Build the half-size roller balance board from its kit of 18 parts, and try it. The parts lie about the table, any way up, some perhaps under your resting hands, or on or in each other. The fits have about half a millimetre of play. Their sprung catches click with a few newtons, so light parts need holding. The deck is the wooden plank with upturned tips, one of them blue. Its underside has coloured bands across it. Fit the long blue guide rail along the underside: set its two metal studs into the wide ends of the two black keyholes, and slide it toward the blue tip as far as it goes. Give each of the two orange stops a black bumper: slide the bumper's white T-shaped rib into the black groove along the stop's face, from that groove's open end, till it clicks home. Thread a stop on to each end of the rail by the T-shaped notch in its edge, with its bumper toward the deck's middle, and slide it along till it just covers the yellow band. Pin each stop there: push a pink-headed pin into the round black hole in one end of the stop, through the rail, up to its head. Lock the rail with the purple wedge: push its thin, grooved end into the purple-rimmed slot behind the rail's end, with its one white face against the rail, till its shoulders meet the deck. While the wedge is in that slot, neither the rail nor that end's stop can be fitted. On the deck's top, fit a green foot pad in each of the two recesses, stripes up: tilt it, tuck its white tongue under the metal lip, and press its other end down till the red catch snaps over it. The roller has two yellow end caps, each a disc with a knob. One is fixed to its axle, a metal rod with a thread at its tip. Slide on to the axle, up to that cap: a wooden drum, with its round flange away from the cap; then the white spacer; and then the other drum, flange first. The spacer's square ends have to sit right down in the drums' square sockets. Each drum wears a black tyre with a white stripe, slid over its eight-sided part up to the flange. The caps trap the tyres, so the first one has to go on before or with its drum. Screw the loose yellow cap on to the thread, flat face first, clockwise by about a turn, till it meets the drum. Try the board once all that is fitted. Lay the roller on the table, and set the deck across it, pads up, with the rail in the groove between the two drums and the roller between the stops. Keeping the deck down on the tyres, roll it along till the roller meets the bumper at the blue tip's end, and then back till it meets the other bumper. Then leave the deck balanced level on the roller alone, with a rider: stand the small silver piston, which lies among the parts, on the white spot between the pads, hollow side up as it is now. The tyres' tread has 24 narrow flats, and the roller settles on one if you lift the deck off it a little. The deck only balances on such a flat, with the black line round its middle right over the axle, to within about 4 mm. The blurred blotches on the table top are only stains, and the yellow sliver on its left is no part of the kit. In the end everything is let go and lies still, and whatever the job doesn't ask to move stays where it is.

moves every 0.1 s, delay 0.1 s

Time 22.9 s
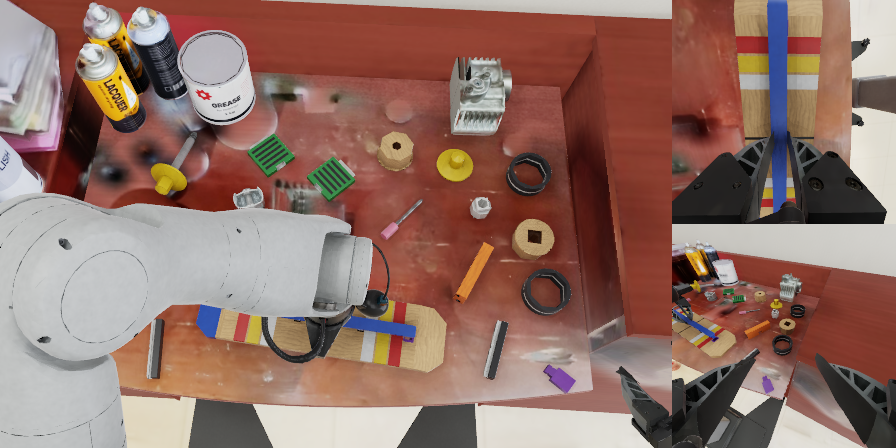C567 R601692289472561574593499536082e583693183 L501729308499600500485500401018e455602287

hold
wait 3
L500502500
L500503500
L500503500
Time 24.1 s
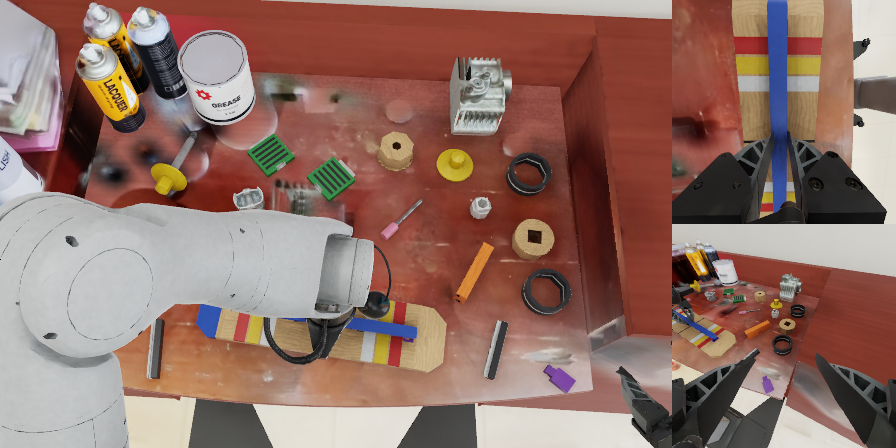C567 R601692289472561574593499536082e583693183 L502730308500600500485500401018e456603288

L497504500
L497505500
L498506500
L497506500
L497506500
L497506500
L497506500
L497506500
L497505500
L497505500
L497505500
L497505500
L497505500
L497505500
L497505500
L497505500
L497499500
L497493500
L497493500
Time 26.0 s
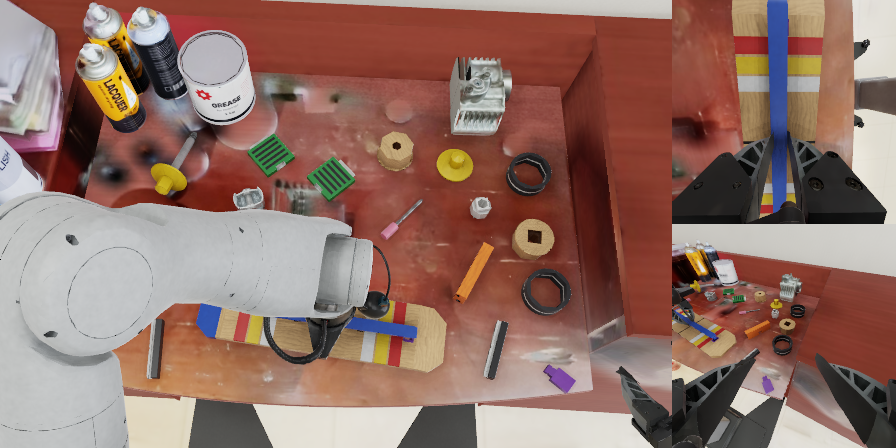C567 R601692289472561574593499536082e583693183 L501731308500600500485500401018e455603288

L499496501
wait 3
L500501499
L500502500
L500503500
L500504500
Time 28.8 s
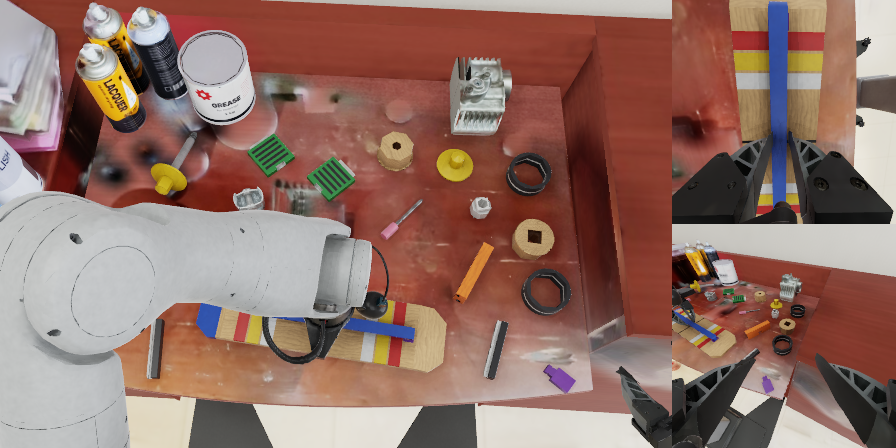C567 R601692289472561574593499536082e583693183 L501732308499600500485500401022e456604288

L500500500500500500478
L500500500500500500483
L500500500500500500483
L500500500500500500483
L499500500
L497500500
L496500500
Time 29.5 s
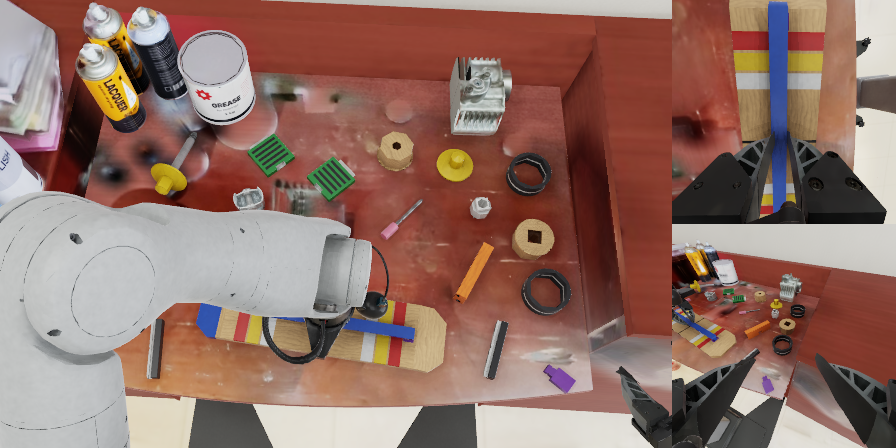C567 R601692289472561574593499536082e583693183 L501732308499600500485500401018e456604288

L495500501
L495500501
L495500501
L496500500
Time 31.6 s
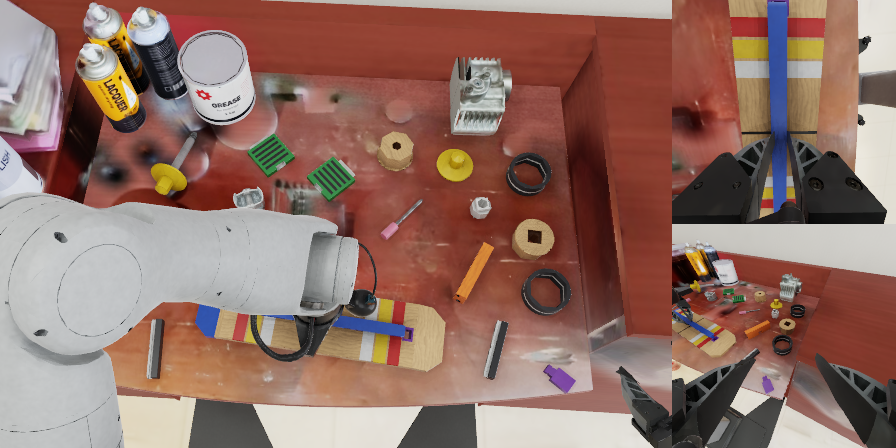C567 R601692289472561574593499536068e583693183 L497732309500600500485500401019e453603288

R500500500500500500466 L500500499500500500509
R500500500500500500486 L502500499
R500500500500500500495 L502500499
L502500499
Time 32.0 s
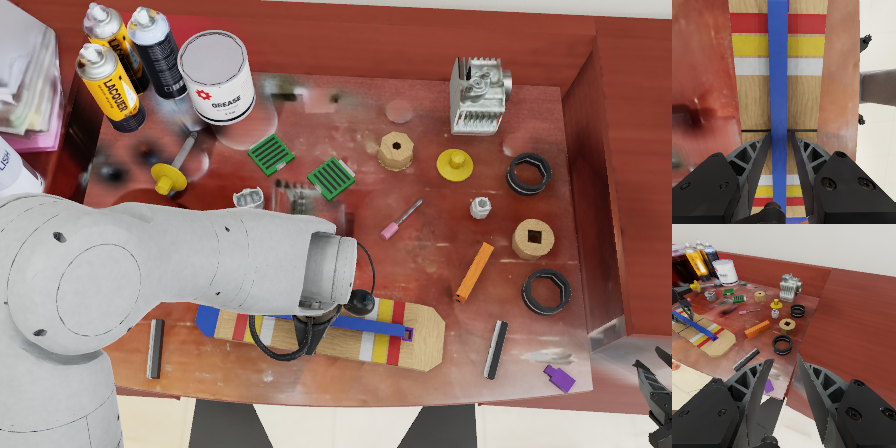C567 R601692289472561574593499536035e583693183 L497732309499600500485500401028e453603288

L502500499
L502500499
L502497499
L502495499
L502494500
Re504485488 L501495500
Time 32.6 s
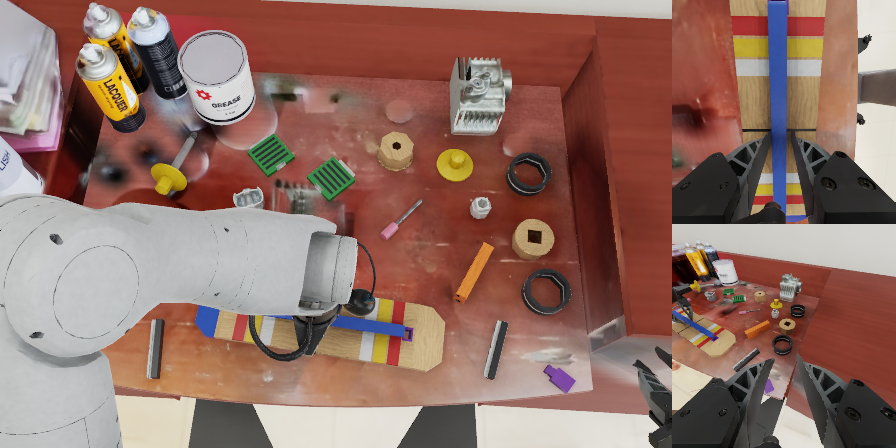C567 R601692289472561574593499536035e584693182 L497731309499600500485500401028e453602288

Re505481485 L501495500
R501503498 L501495499
L501496499
L501496499
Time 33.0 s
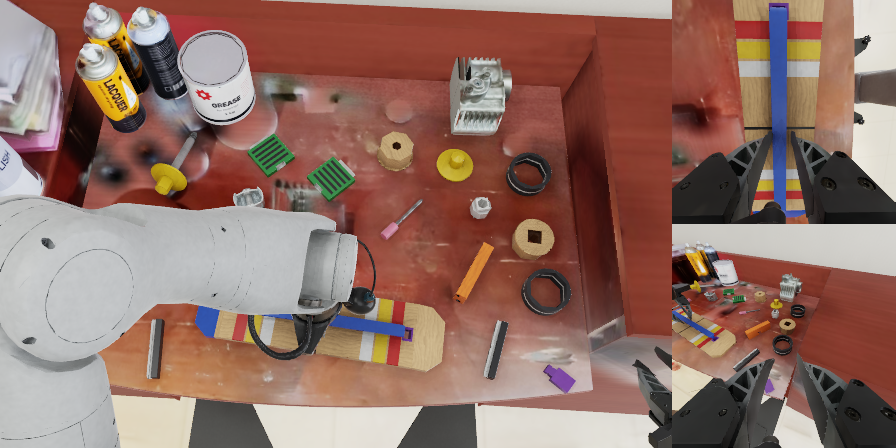C567 R601692289472560574593499536035e584688179 L497729309499600500485500401028e452601287

Re503486491 L501496499
Re504484489 L502497500
R501503498 L501497500
L501497500
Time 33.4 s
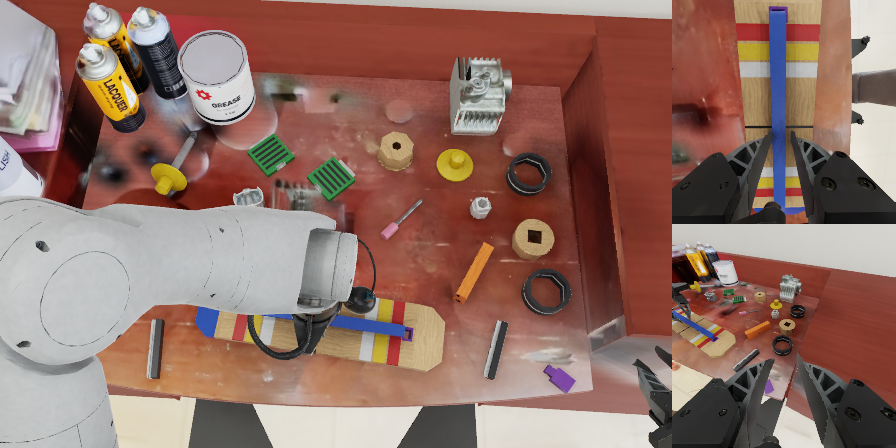C567 R601692289472560574593499536035e585685176 L497728309499600500485500401028e452600286

L501496500
Re502492496 L502496500
Re502491495 L501497500
L501497500
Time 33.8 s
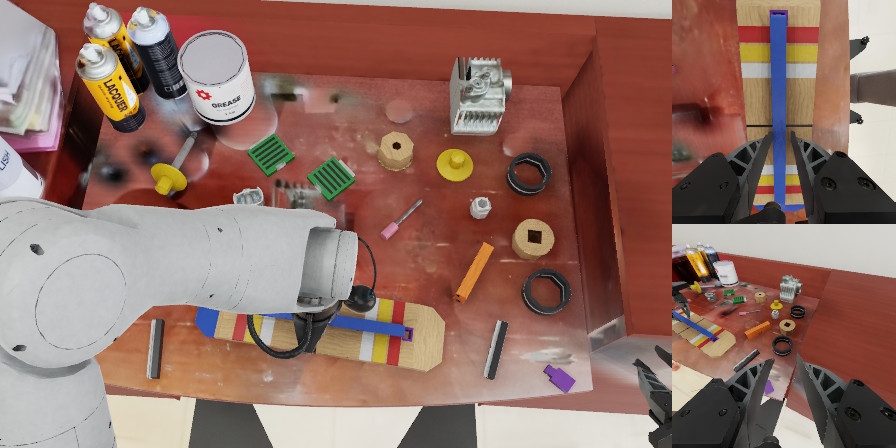C567 R601692289472560575593499536035e585683176 L497727309499600500485500401028e452600285

L501496500
L501497499
L501498499
hold
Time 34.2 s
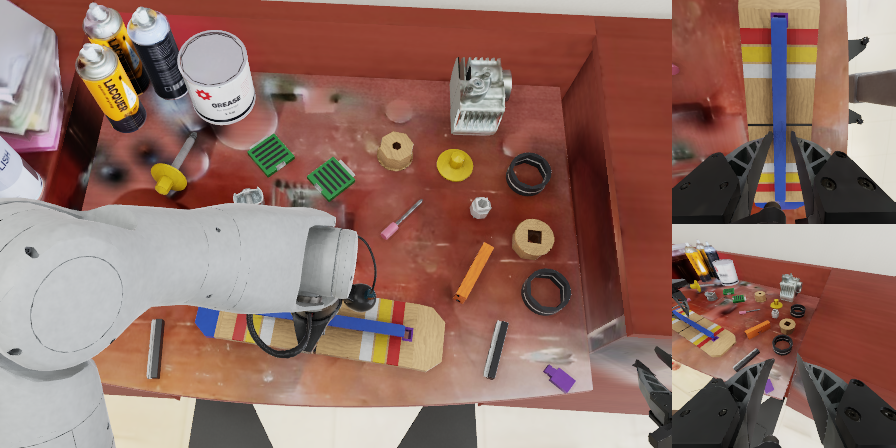C567 R601692289472561574593499536035e586682175 L497726309499600500485500401028e452599285

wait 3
R500500501500499499500e502499501
R499500504500497497500e507497503
R498501509500494495500e513494507
R497502514500491493500e520490511
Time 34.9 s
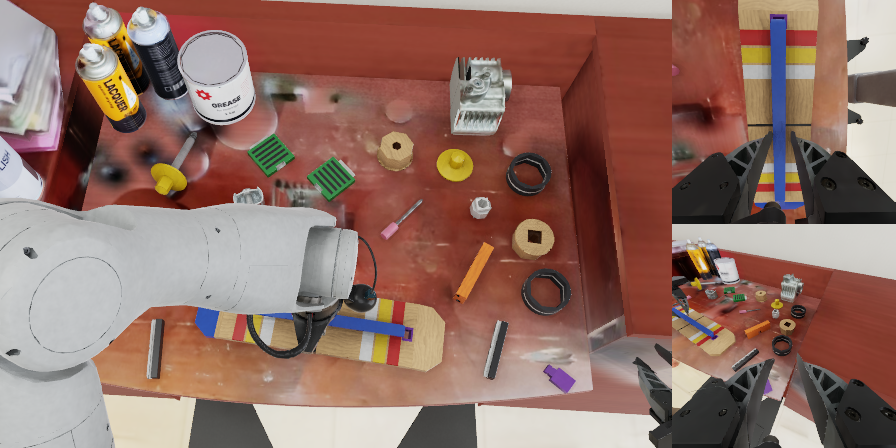C567 R601692291471561573591495540035e589680177 L497725309499600500485500401028e451599285

R496503517499488490500e525486515
R493504520499485488500e529483520
R490506524499483487500e532480525
R488508526499481486500e533477530
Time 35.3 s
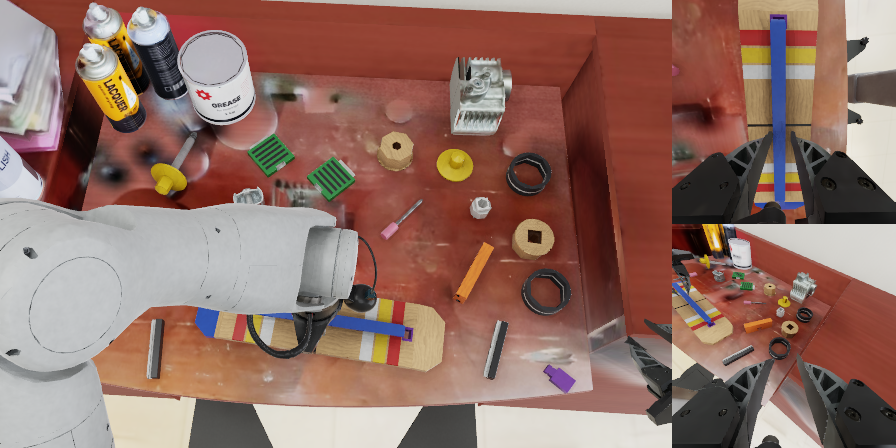C567 R599693299468566567581483556035e599675183 L497725309499600500485500401028e451599285

R484510527498478484500e533474536
R481512528498476483500e531471541
R478514527498474483500e528469546
R477517526498473482500e523468549
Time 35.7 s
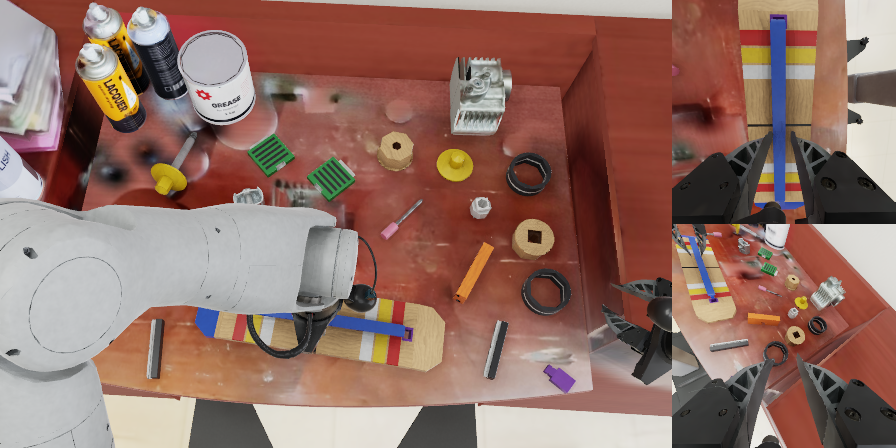C567 R591697312464577552547467582035e613662201 L497725309499600500485500401028e451599285

R474519524497472482500e518468554
R472522521497471482500e512468557
R472524518497470482500e506468558
R472526515496470483500e499470559
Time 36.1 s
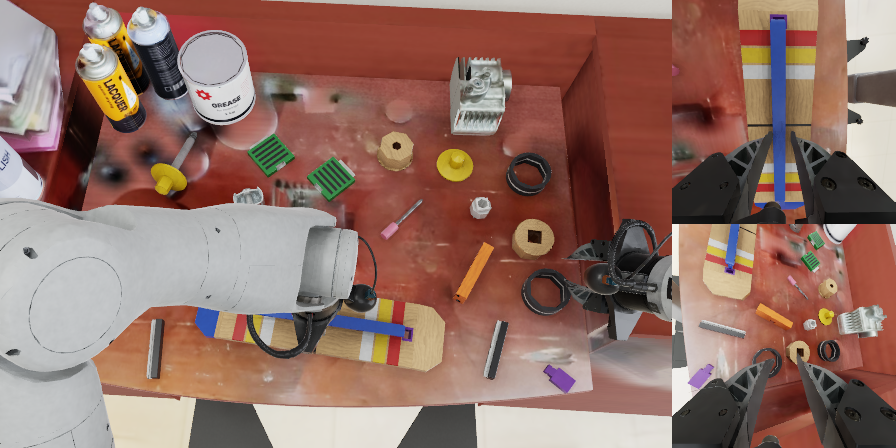C567 R582704321467587536505463593035e620651220 L497725309499600500485500401028e451599285

R472526513495471484500e493473559
R475524511496471483500e488473556
R477522509496472484500e483476552
R479522505496474486500e480480548
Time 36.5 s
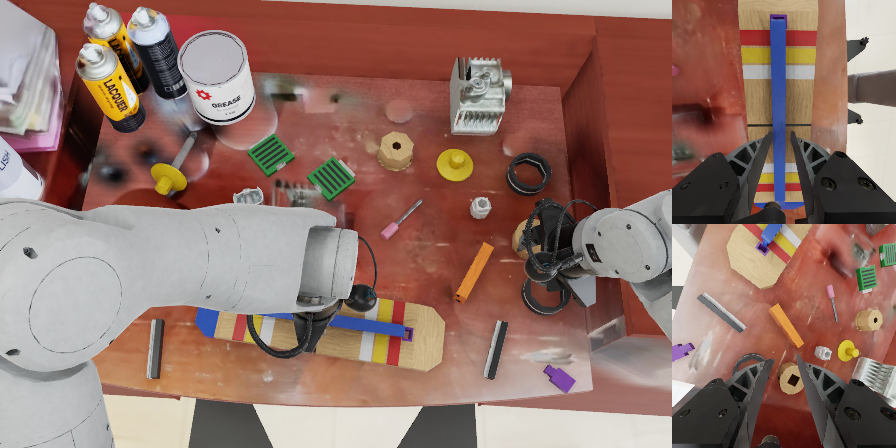C567 R569715328478596516452476584035e617638246 L497725309499600500485500401028e451599285

R482522503496475487500e478484543
R485520501496477488500e476487538
R487517501496481489500e477489533
R490514501496484490500e478492528
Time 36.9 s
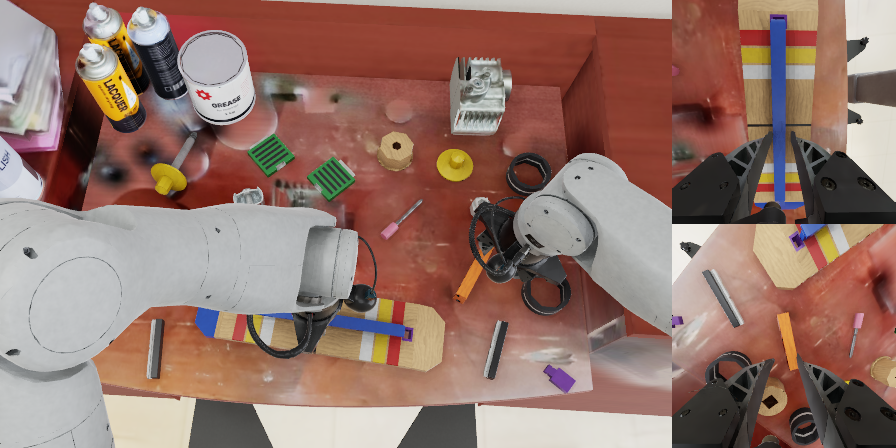C567 R562722329490599505426489566035e610633261 L497725309499600500485500401028e451599285

R493511501497486492500e482494521
R496509500498490494500e487496514
R498505500499495497500e493498508
R500502500e497499503
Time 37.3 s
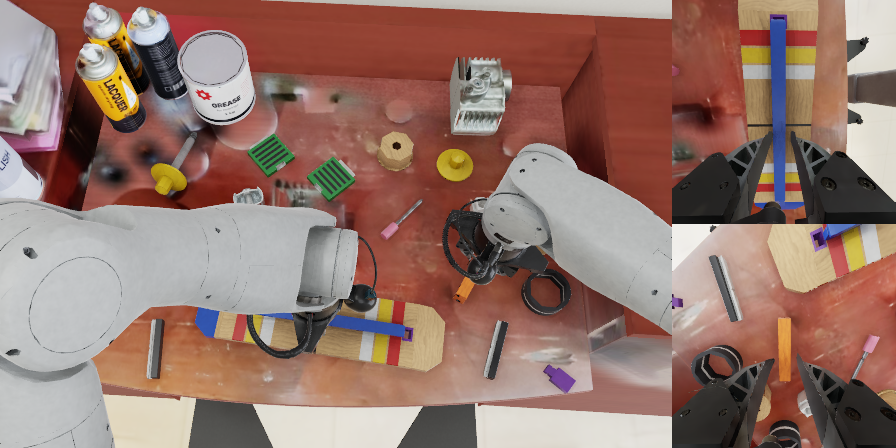C567 R559726329499600500415499552035e603630270 L497725309499600500485500401028e451599285

hold
hold
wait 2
R501506501
R501512501
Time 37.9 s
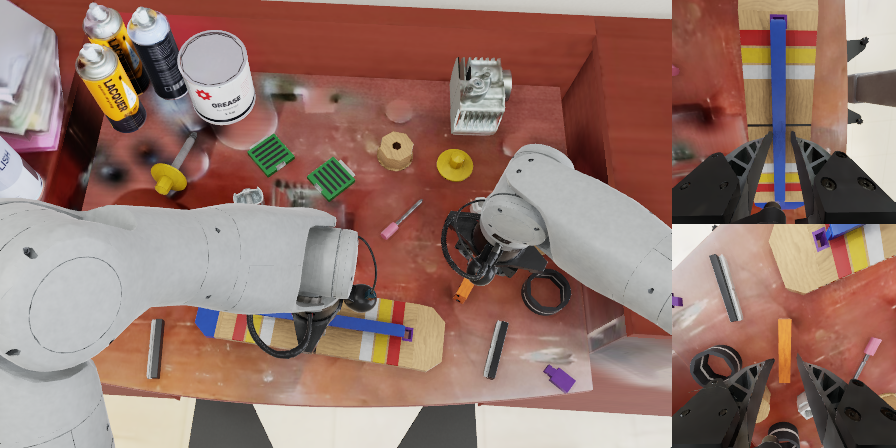C567 R559726329499600500414499551035e603630270 L497725309499600500485500401028e451599285

R501514499
R501514499
R501515499
R501514499e494498506
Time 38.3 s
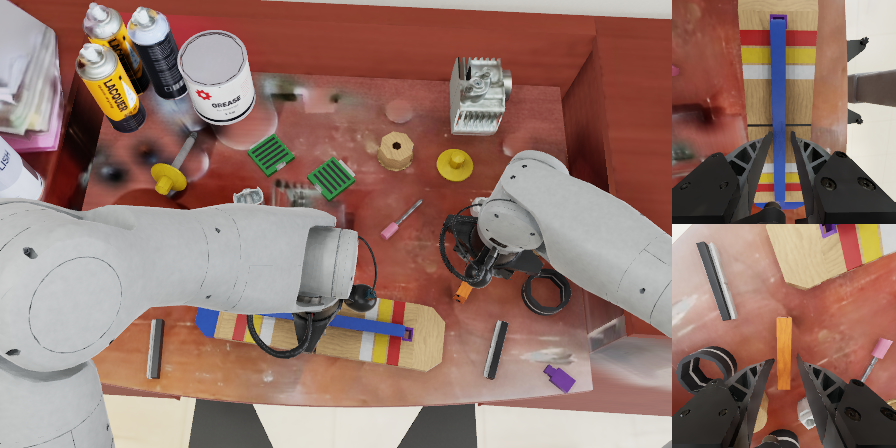C567 R559731330499600501414499551035e602631272 L497725309499600500485500401028e451599285

R500510499e494495505
R502505500
R501502500500500499466
R500501500500500500466
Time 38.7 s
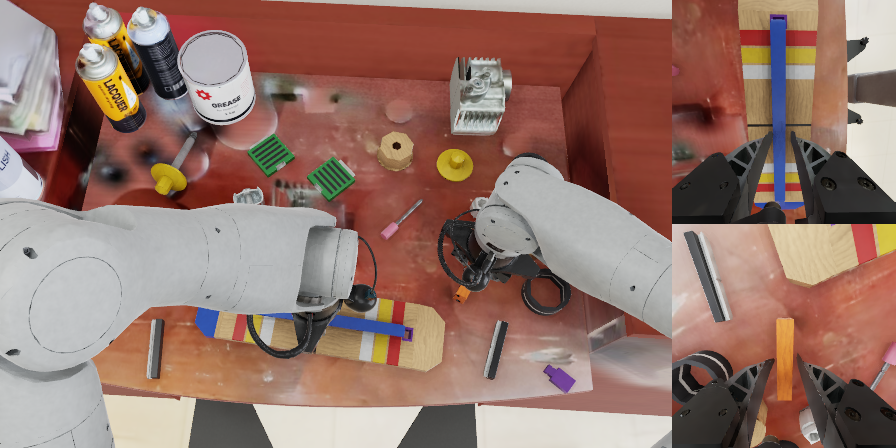C567 R559735329500600500414500551020e600631273 L497725309499600500485500401028e451599285

R500500500500500500481
R501500499500500500483
R501500499500500500483
R501500499500500500483
R501494499
R501488499
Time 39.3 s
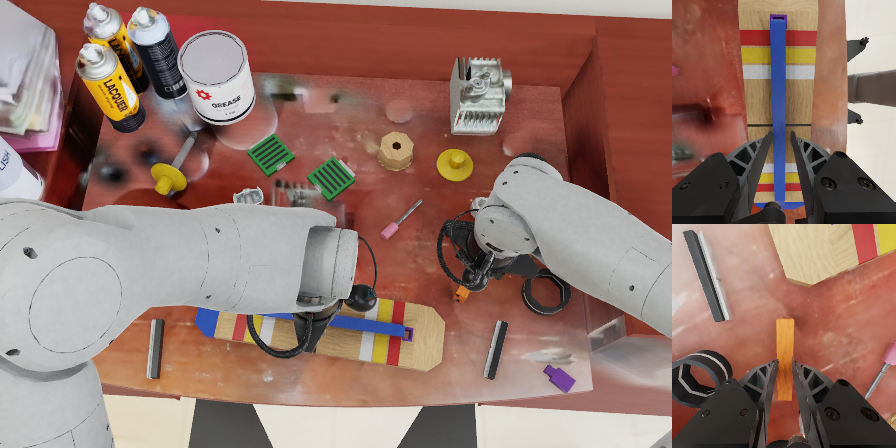C567 R559734329500600500414500551018e600630273 L497725309499600500485500401028e451599285

R500485500
R499485501
R499485500
R499485500
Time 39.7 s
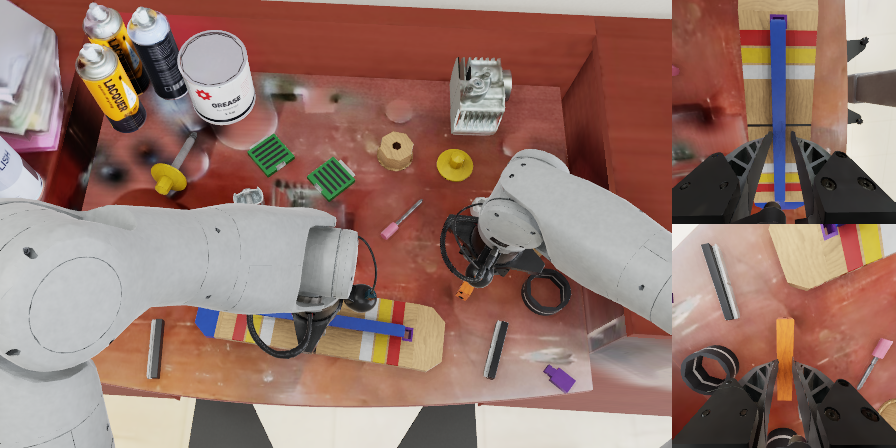C567 R559728329500600500414500551018e601628271 L497725309499600500485500401028e451599285

R499490500
R500490500
R500488499
R499485500
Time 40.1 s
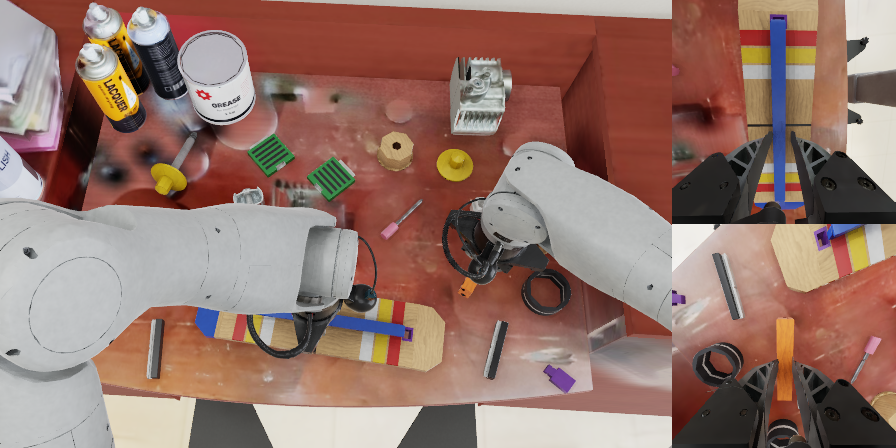C567 R559725329500600500414500551018e601627270 L497725309499600500485500401028e451599285

R499484500
R500484500
R500485500
R499491500
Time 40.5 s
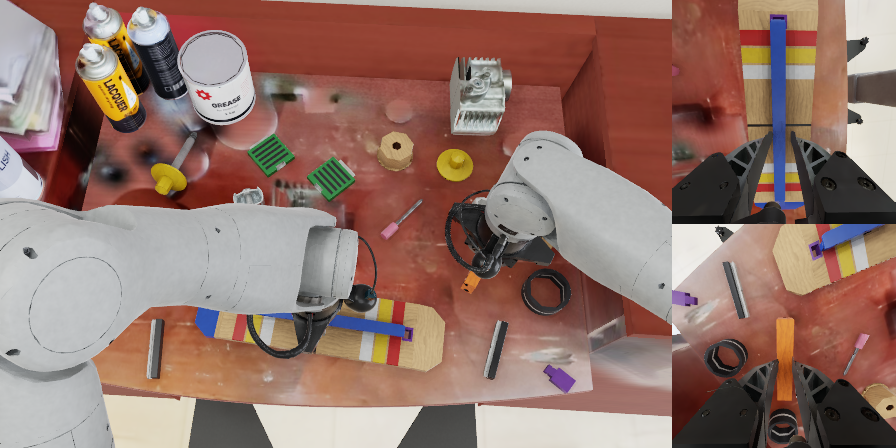C567 R559719329500600500414500551018e602625269 L497725309499600500485500401028e451599285

R499497500
hold
hold
hold
L500500500500500500514
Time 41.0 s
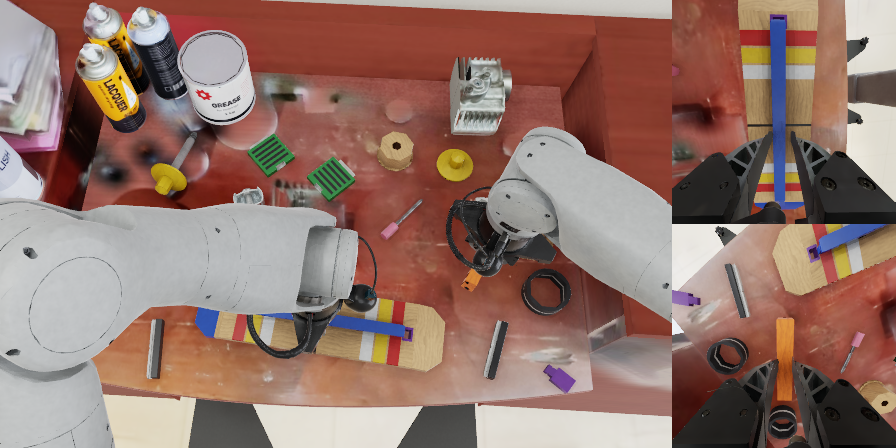C567 R559717330500600500414500551018e602624268 L497725309499600500485500401028e451599285

L500500500500500500514
L500500500500500500507
hold
hold
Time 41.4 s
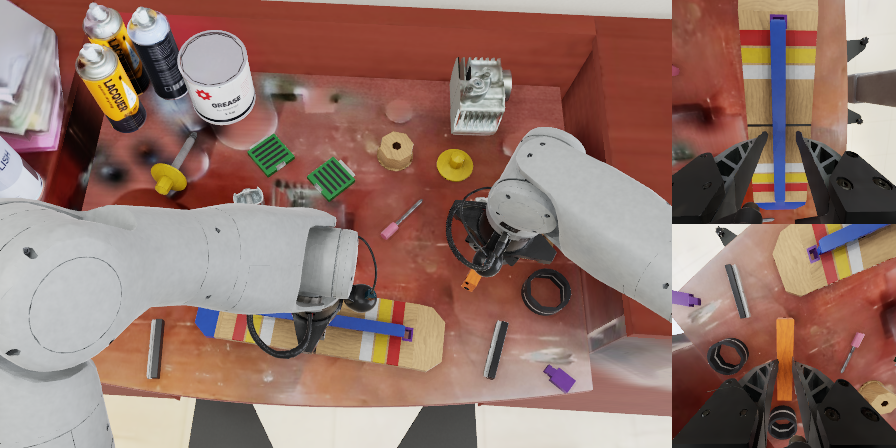C567 R559717329500600500414500551018e602624268 L497725309499600500485500401042e451599285

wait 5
L498500502e498500500
L491500507502503500500e496499499
L482501513504506501500e493497497
L473500517505508502500e489495495
L466499518506510502500e486494493
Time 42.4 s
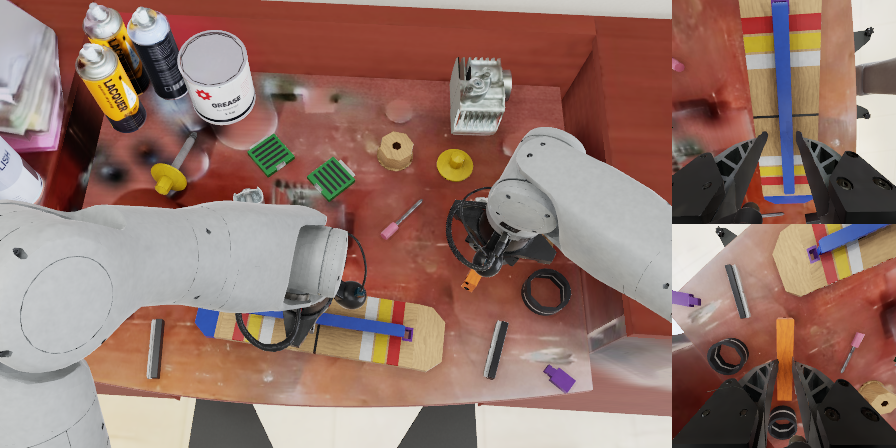C567 R559717329500600500414500551018e602624268 L492726313499600504478504403042e449598284

L460498517506512502500e484493491
L457498515505513503500e482493490
L454498511504514504500e482493490
L454498505502515505500e481493489
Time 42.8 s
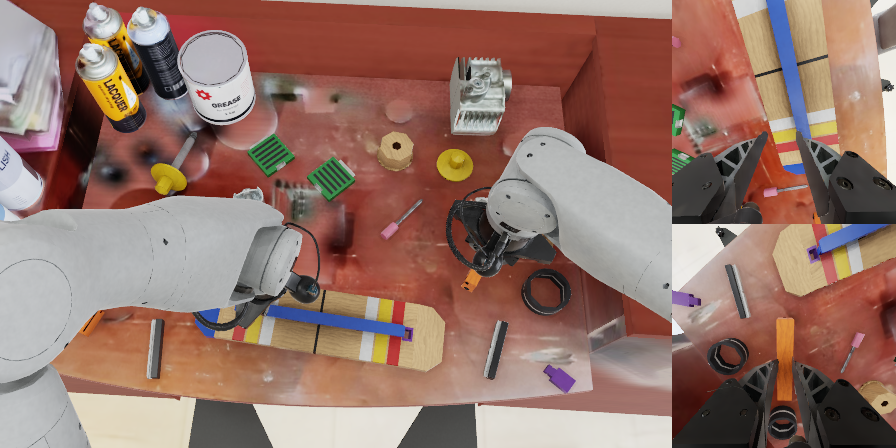C567 R559717329500600500414500551018e602624268 L474725321497599514456511411042e442595280

L455498499501515505500e481494488
L458499495500514504500e482494488
L461500490498513504500e483495489
L466501489497511504500e485497490
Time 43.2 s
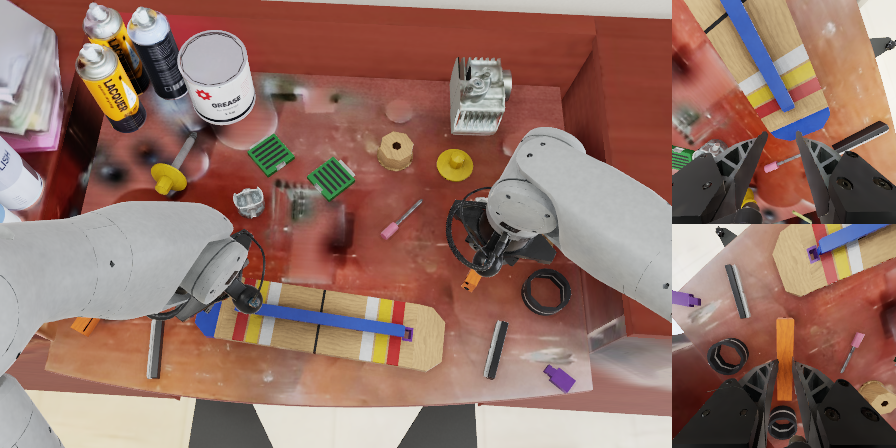C567 R559717329500600500414500551018e602624268 L459725320494599514438508422042e435593277

L472501489497509503500e488498492
L480501491498507502500e491498493
L488500494499504501500e495498495
L495500497e498499498
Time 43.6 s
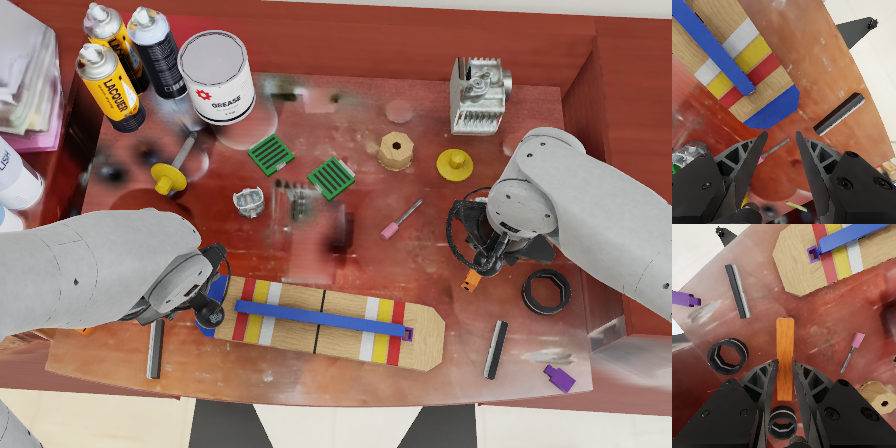C567 R559717329500600500414500551018e602624268 L448725316492599512428502431042e431592274

hold
hold
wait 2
L498500502501501501500e501500500
L493502506502503502500e504500502
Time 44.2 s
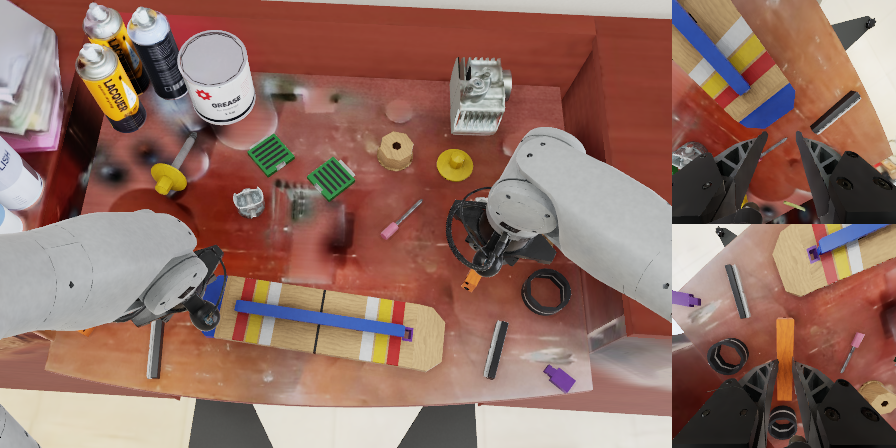C567 R559717329500600500414500551018e602624268 L448725316492599512427502431042e431592274

L486503510504507504500e507500503
L479504514505511506500e511500505
L475505516505515508500e514500506
L473505516505518509500e516501507
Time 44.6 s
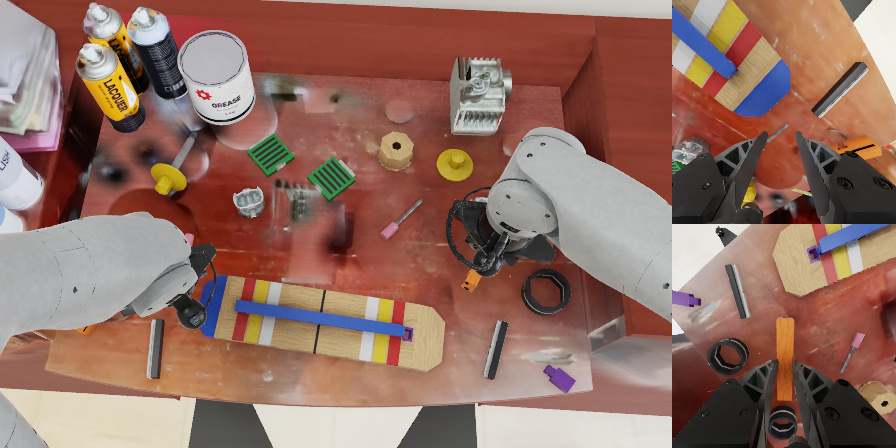C567 R559717329500600500414500551018e602624268 L442726321488597520419502442042e433592275

L473504515504521509500e518501508
L472504512502523509500e520501508
L473503507500525510500e522502508
L474503501497526510500e522502508
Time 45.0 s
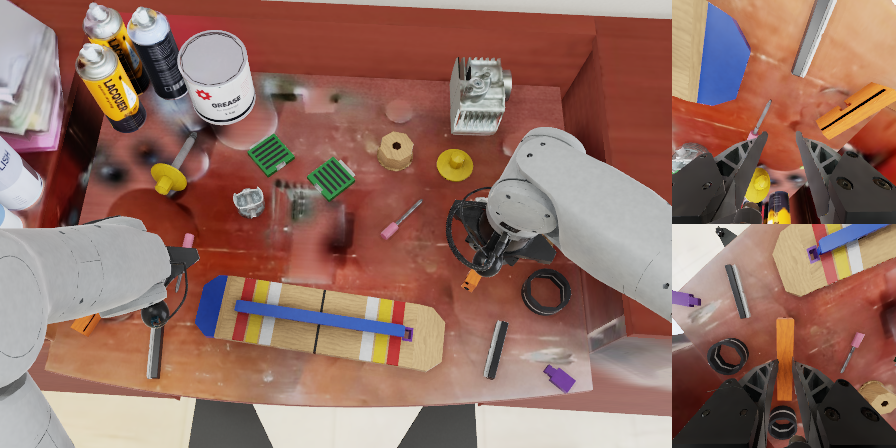C567 R559717329500600500414500551018e602624268 L432728328486594530404494472042e441592277

L476502495494525509500e522503507
L476501489492524508500e522503506
L476500484490523508500e522504506
L476499480488521508500e520504505
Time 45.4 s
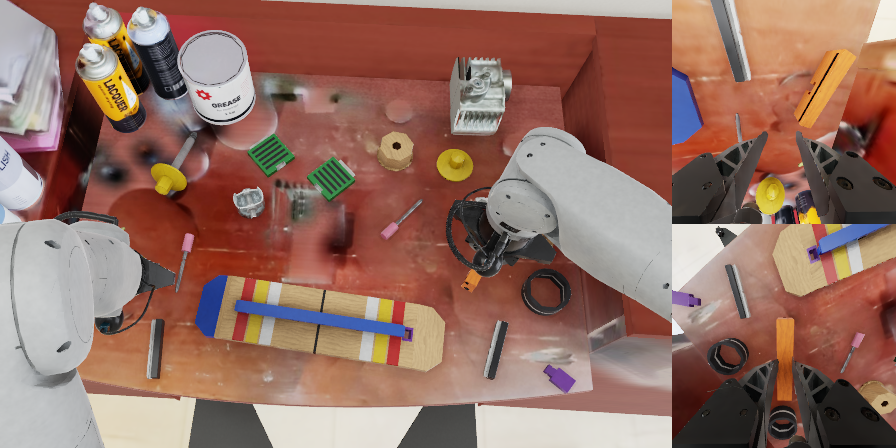C567 R559717329500600500414500551018e602624268 L422729324486595526403481515042e450593279

L477497479488518507500e518504505
L479496480488514506500e516504504
L481496482490511505500e513504503
L486496487493508504500e510503502
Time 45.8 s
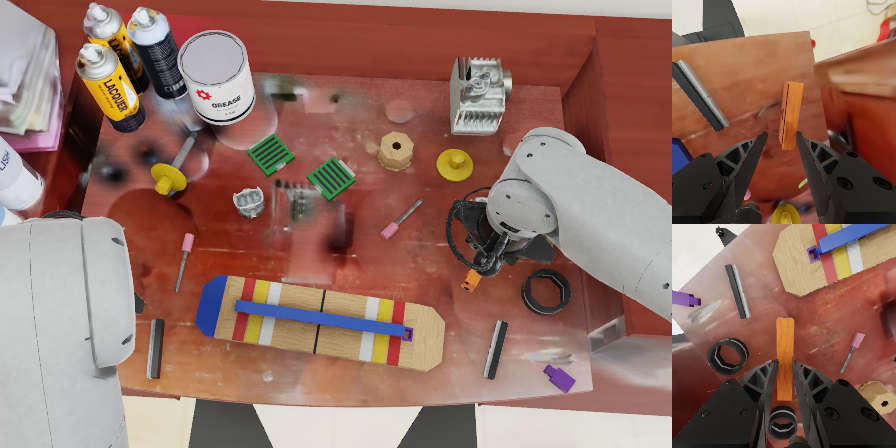C567 R559717329500600500414500551018e602624268 L413727316482597513411478540042e456595280

L491497492495504503500e506502501
L496499498498502501500e503501501
L499499501
hold
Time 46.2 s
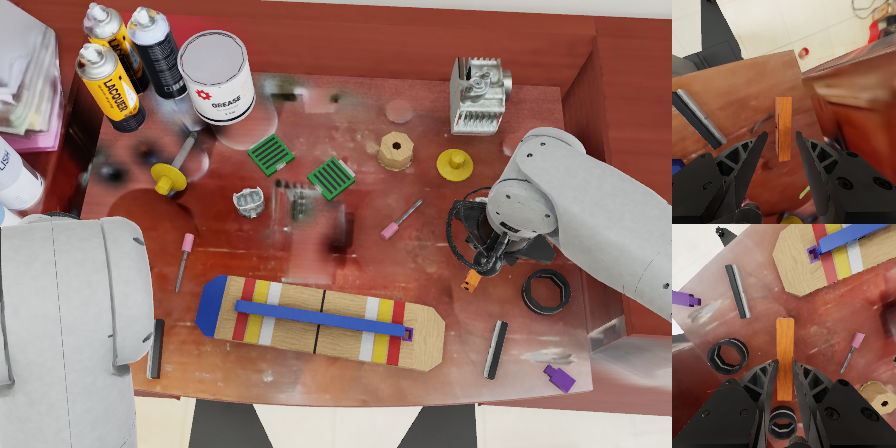C567 R559717329500600500414500551018e602624268 L411727313480598510413478544042e458595281

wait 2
R494502496500498500490e498499501
R478508483500492499490e495498504
R461515467500484499490e491496507
R451519452500479500490e489495509
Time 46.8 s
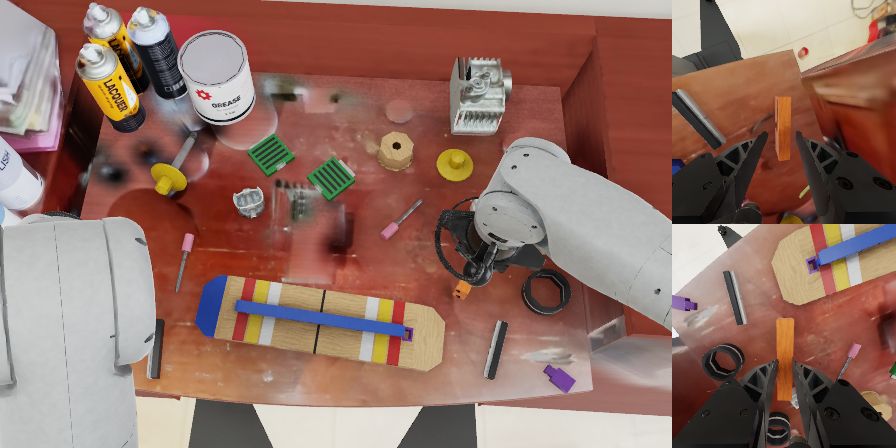C567 R553719325500600501410500544018e601624269 L411727314480597510413478544042e458595281

R454519444500478500490e488495509
R463515447499480500490e489495508
R478509464499487500490e492497506
R491504485499495500490e497499502
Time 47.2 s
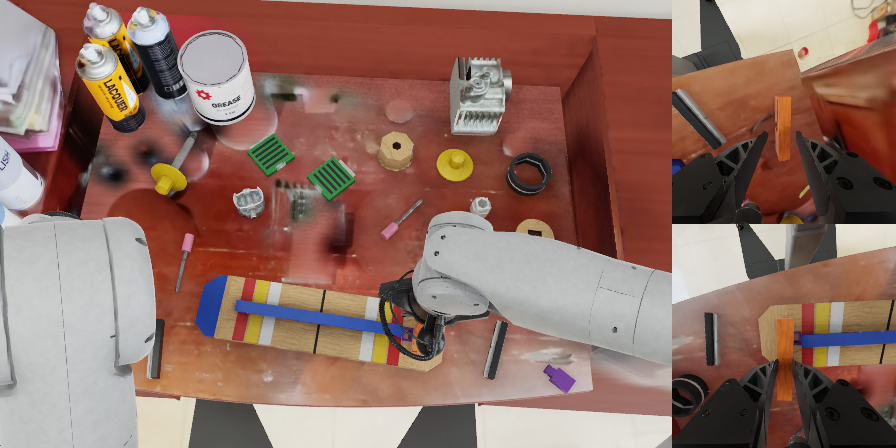C567 R535726306500600500402500518018e597622273 L411727314480597510413478544042e458595281

R498502497
hold
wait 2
R499501500
R498502500
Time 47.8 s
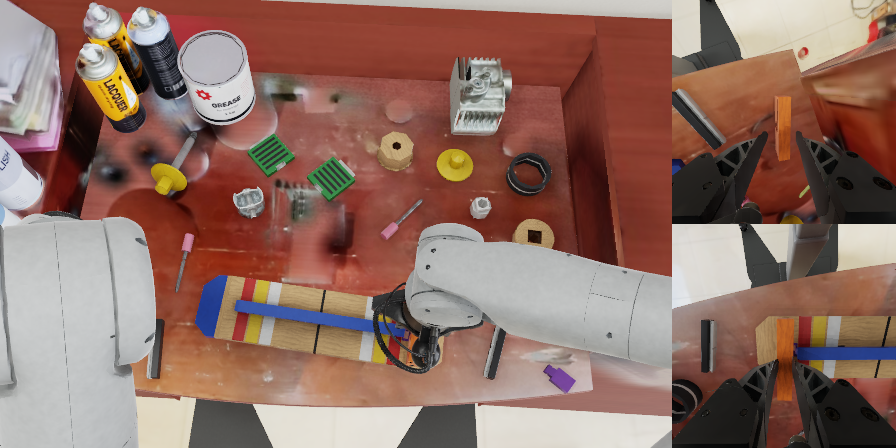C567 R534726304500600500401500516018e597622273 L411727314480597510413478544042e458595281

R498502500
R498502500
R498502501
R498502501
